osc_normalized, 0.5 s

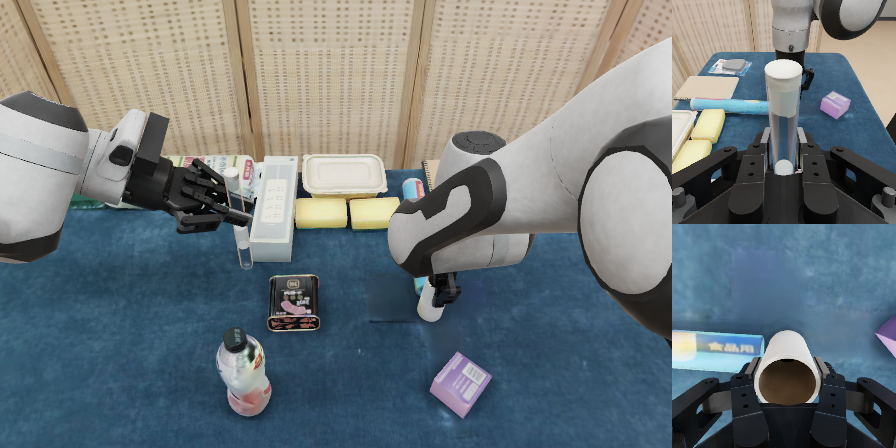R 511 -153 76, 0 0 -100, -99 -14 0, 45. L 480 169 276, 13 -86 -49, -99 -15 0, 20. Camera -9 -3 799, 67 4 -74, 8 -100 2

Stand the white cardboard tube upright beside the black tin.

[-0.017, 0.052, 0.227, 0.000, 0.000, 0.000, 0.88, 0.000, 0.000, 0.000, 0.000, 0.000, 0.000, 1.00]
